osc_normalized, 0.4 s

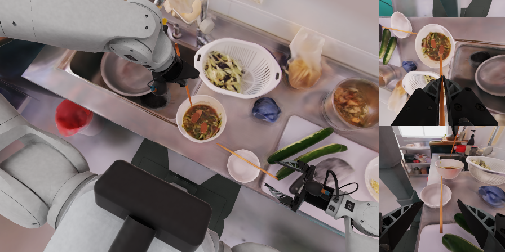R 243 -264 108, 7 86 -50, 100 -8 0, 82. L 351 107 218, 17 -29 -94, -12 94 -31, 6. Camera 116 -25 802, 21 10 -97, 45 -90 0

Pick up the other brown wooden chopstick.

[0.008, 0.093, -0.028, -0.001, -0.002, 0.006, 0.31, 0.000, 0.000, 0.000, 0.000, 0.000, 0.000, 1.00]
